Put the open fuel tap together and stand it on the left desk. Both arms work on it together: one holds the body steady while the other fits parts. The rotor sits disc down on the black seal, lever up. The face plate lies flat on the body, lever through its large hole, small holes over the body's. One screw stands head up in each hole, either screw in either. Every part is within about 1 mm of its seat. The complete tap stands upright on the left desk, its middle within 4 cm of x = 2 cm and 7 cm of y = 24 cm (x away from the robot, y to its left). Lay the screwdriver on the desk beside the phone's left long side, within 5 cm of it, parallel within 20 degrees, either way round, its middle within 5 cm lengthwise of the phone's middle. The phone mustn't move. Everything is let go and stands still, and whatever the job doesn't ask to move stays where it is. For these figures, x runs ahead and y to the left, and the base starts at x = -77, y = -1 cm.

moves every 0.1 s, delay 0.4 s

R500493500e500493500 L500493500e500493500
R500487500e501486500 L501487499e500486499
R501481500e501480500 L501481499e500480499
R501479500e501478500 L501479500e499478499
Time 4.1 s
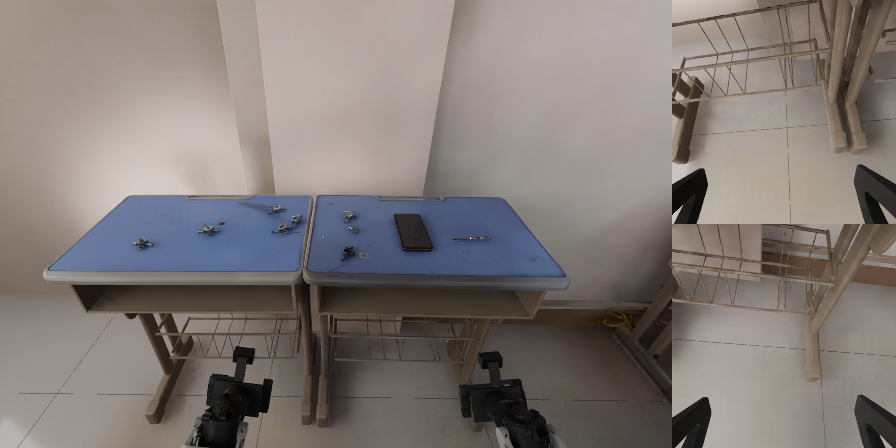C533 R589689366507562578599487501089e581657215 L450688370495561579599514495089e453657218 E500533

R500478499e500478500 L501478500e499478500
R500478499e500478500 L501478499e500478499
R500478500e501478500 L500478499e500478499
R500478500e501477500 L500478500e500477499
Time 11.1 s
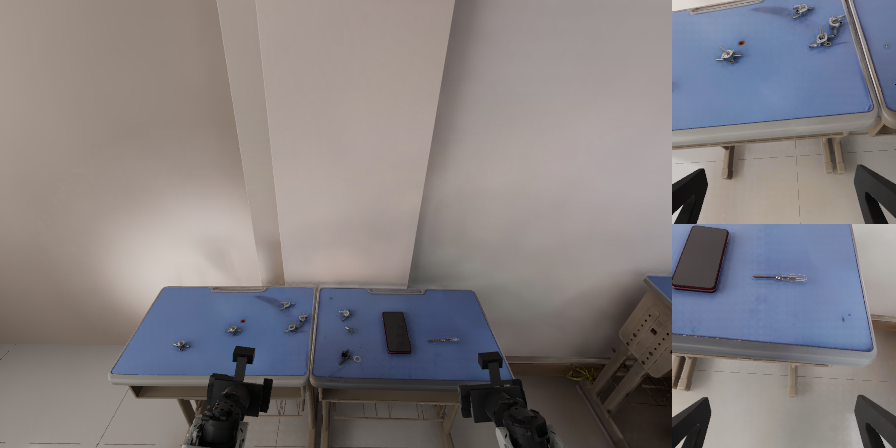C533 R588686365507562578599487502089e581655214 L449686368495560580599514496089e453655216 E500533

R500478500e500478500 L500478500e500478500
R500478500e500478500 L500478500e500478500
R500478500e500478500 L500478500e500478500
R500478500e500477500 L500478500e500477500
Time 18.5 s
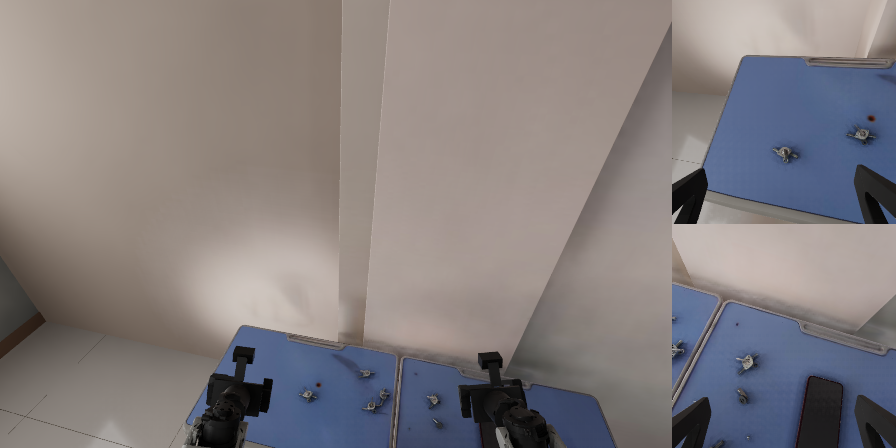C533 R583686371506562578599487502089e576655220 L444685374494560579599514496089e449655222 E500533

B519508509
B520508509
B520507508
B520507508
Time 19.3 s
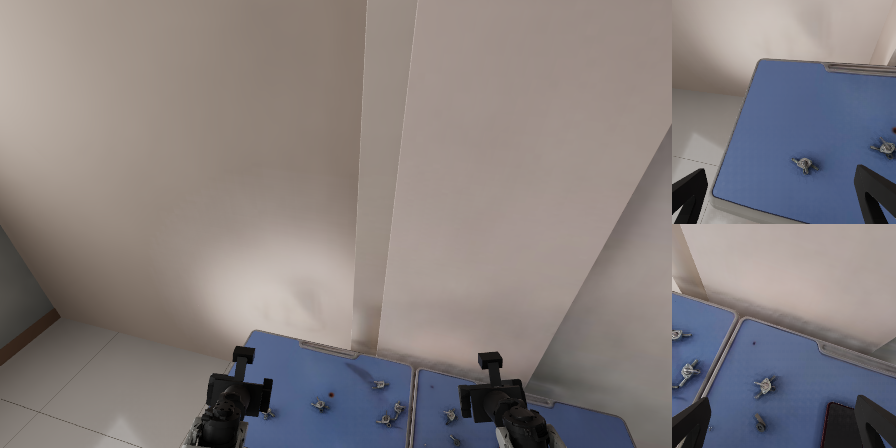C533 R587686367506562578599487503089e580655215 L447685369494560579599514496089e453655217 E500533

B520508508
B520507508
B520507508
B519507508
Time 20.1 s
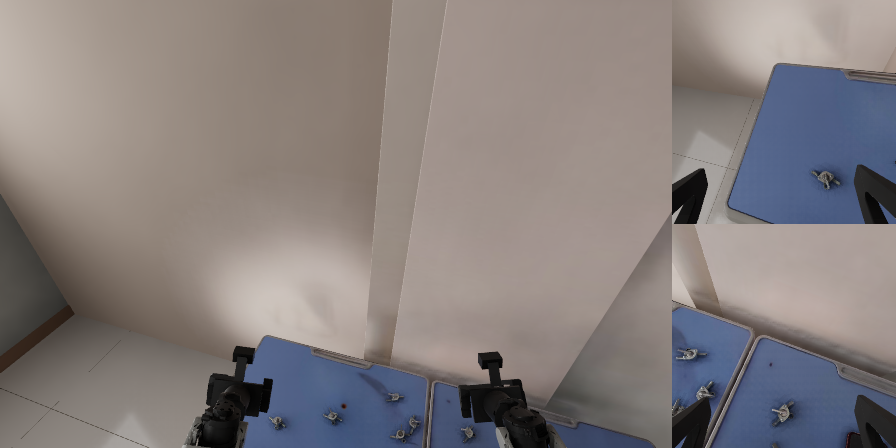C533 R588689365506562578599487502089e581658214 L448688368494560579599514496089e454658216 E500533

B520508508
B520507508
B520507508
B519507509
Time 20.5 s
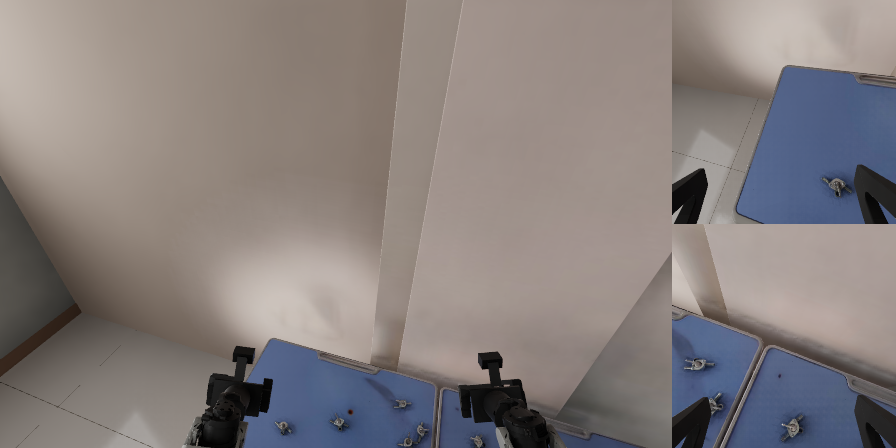C534 R586690365506562578599487503089e580659213 L446690367494560579599514497089e452659215 E500533

B519507509
B519508509
B519508508
B520508508
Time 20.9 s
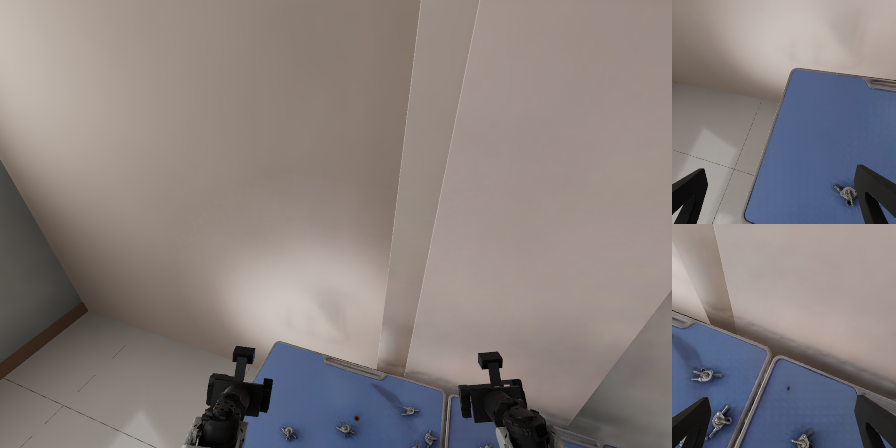C533 R585689362508562578599487501089e576658211 L446688367496560580599514495089e449658215 E500533

B520507508
B520507508
B519507508
B519507508
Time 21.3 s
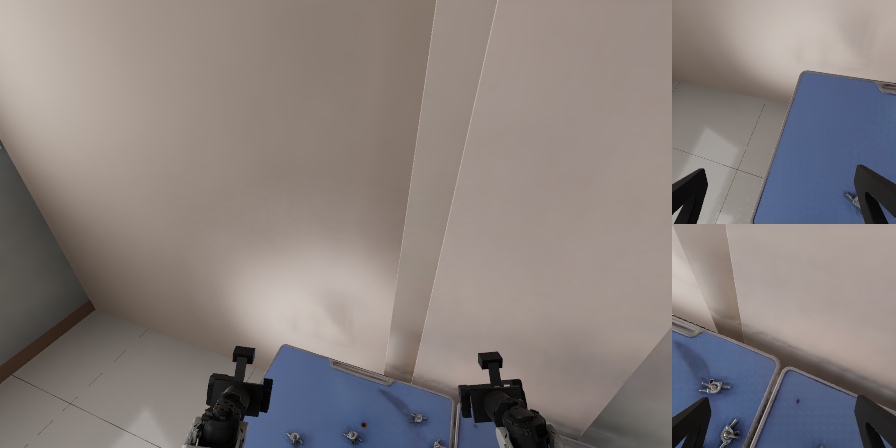C533 R587688364506562578599487502089e580657213 L448688367494560579599514496089e453657215 E500533

B519508508
B519508508
B520508509
B520507509
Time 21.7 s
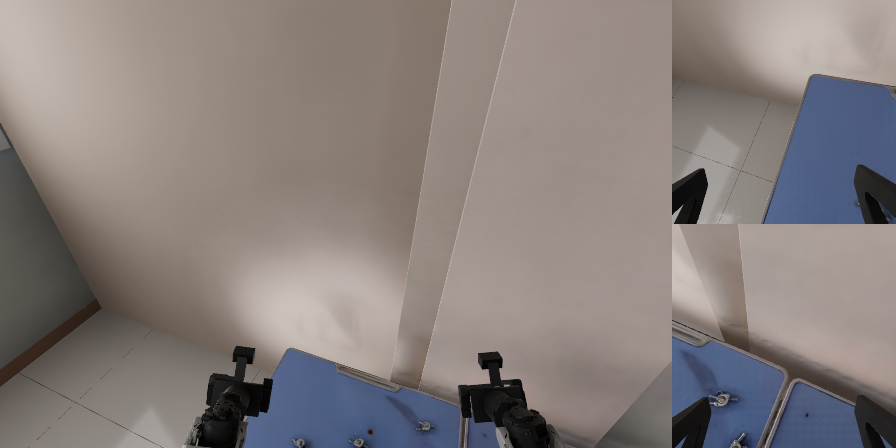C534 R586690362506562578599487503089e580659211 L447690365494560579599514496089e452659213 E500533

B520507508
B520507508
B519507508
B519507508
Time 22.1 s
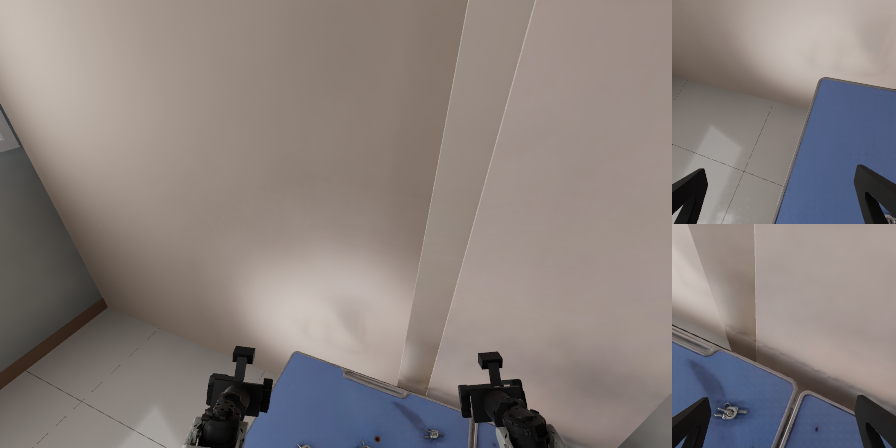C533 R584689364507562578599487501089e575657213 L445688368495560580599514495089e448657216 E500533

B519507509
B519507508
B520508508
B520508508
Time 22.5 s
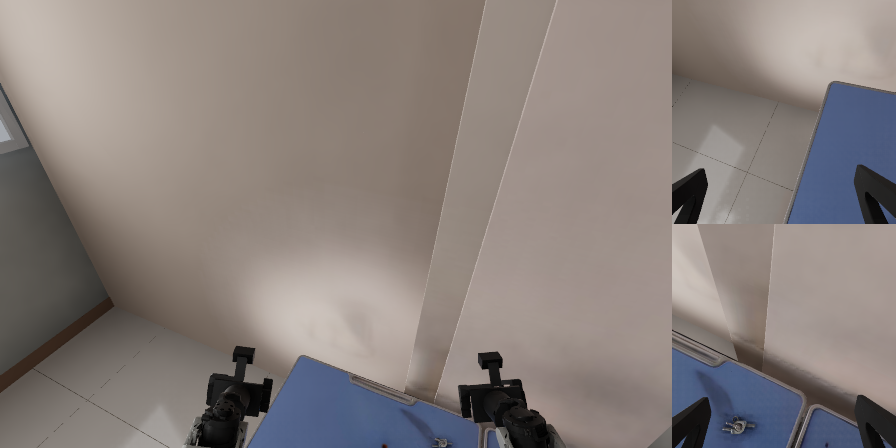C533 R584686365506562578599487503089e577655214 L444685367494560579599514497089e450655215 E500533

B520508508
B520507509
B519507509
B519507509
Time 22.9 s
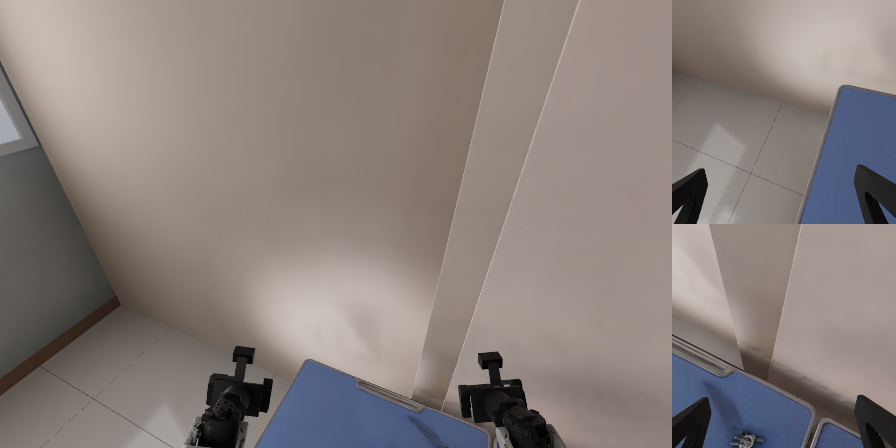C533 R586690365506562578599487502089e580658214 L447689368494560579599514496089e452658216 E500533

B519507508
B519507508
B520507508
B520507508
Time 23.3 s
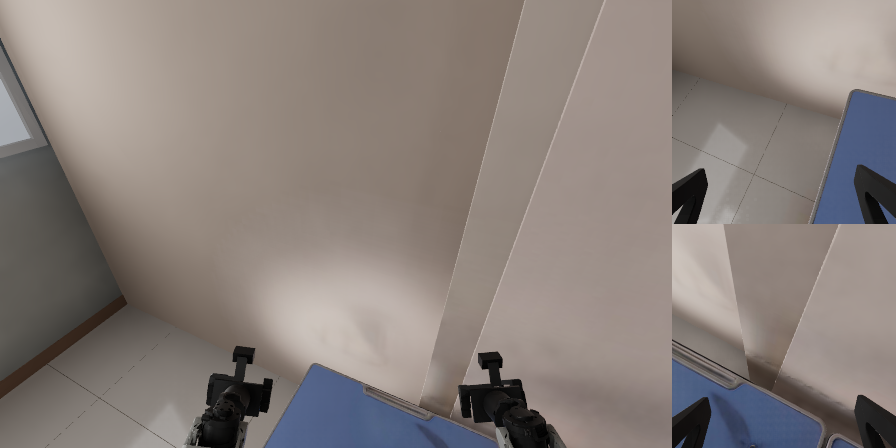C533 R586689367506562578599487503089e579658215 L446689369494560579599514497089e452658217 E500533

B515506506
B510504503
B506502501
hold
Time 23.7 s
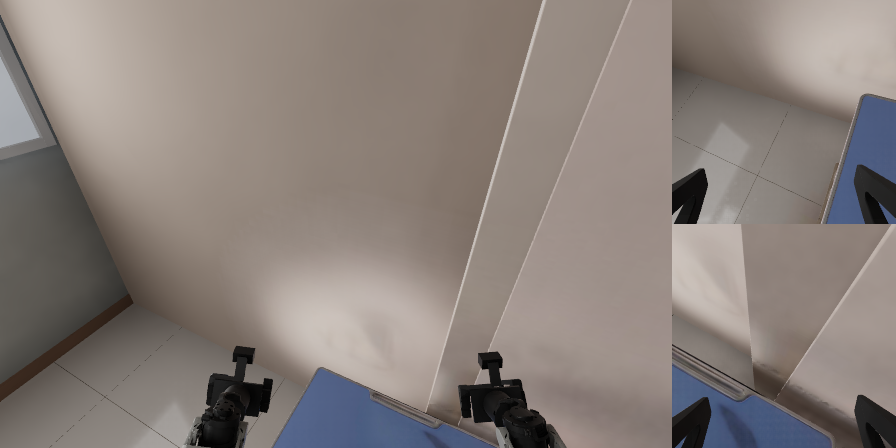C533 R585689362506562578599487503089e578657210 L445688364494560579599514497089e451657212 E500533

hold
hold
hold
E371684
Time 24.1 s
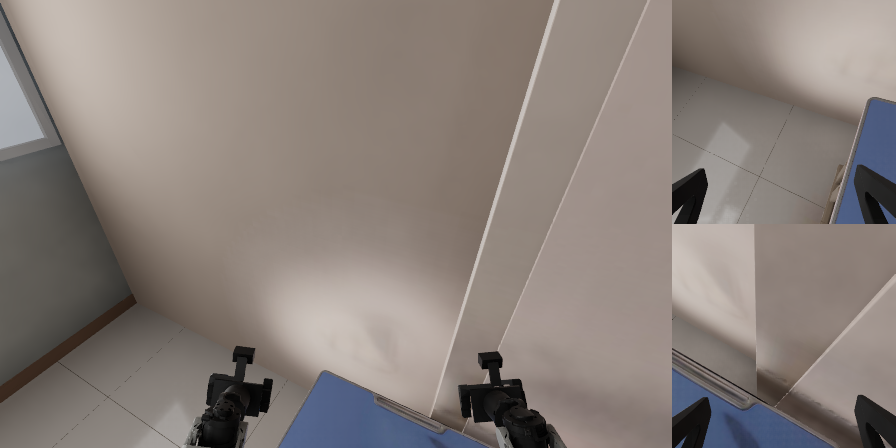C533 R585691362507562578599487502089e577660211 L445691365495560580599514496089e450660213 E498536

E371684
E407639
E471565
E500514
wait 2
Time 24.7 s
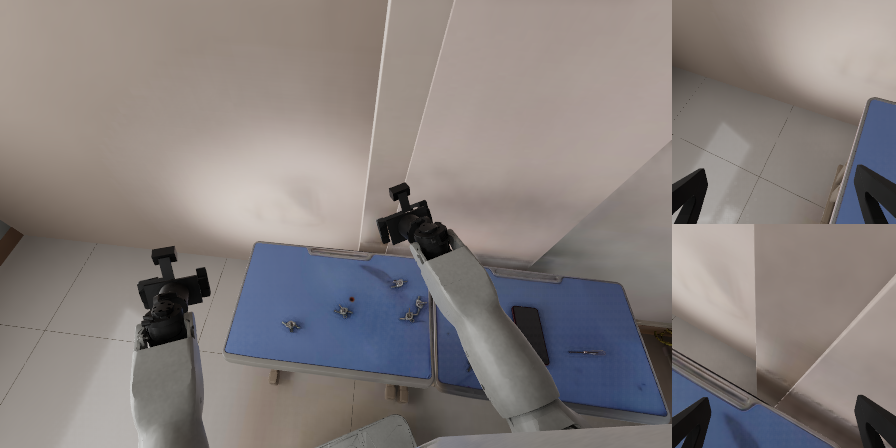C555 R535683387480562576593487536089e579652242 L403683342468560573594514530089e459652201 E479560

R509502496499498500460
R518505492498496499460
R529509488497494498460
R538512487496494498478
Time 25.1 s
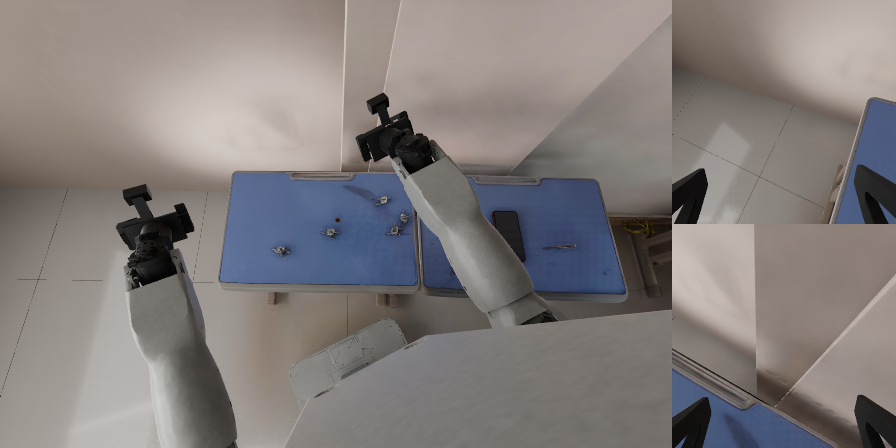C570 R525678380472562573588487545089e585647241 L398678323461560569591514539089e468647188 E474570

R536511487496495498495
R533510487497494498500
R532509486497493498500
R534510485497493498500
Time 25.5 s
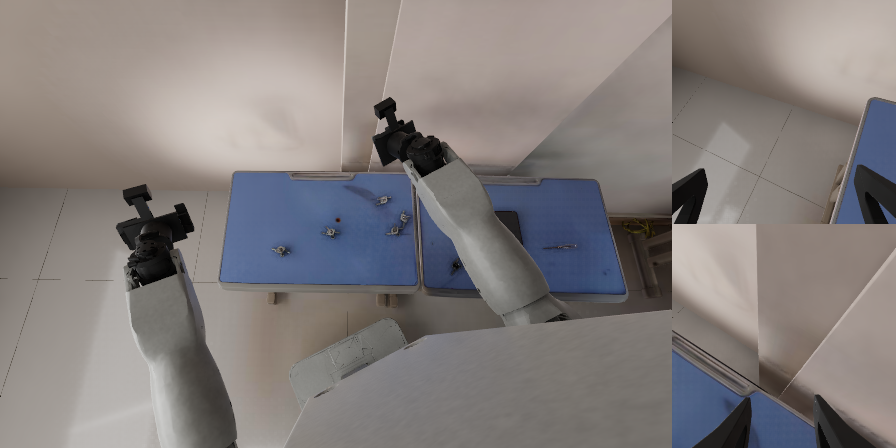C570 R533681376467565568585489552032e593646240 L398678323461560569591514539089e468647188 E474570

R524508490498496498500
R525507491498496498500
R527508488497494498500
R532510486496493498500
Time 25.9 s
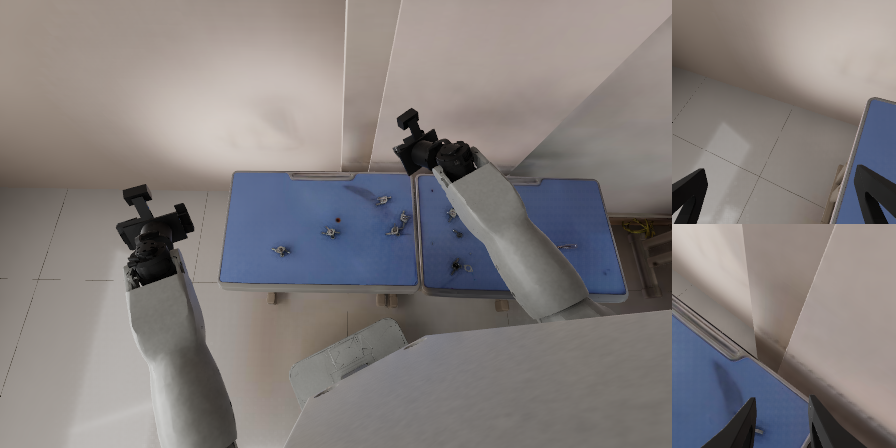C570 R545685371462569562579490560032e607642238 L398678323461560569591514539089e468647188 E474570

R525508490497496497500
R526506491498496497500
R528508488498494498500
R533511485497493498500
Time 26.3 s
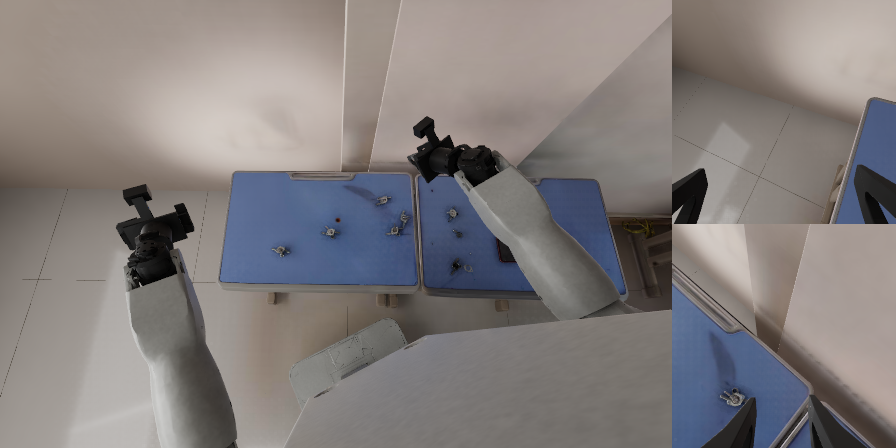C570 R554688366459571556574491566032e617639236 L398678323461560569591514539089e468647188 E474570

R526510489497496498500
R527508491497496497500
R527508488497494498500
R532510485497493497500
